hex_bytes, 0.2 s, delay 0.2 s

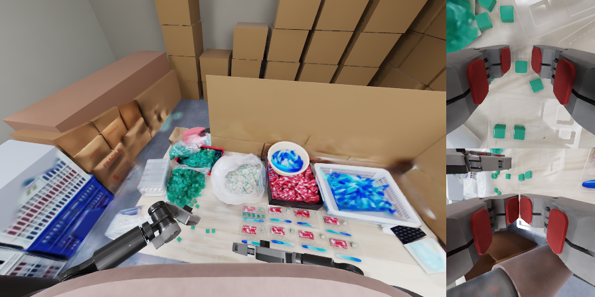R 57 811 146, -73 63 26, 66 75 4, 11. L -168 926 317, 14 96 26, 87 1 -50, 38. Base. Camera 943, 0 73 68, 100 -1 0

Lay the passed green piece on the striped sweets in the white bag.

800800800800800800E6380780280F7F88057E9A5D800800800
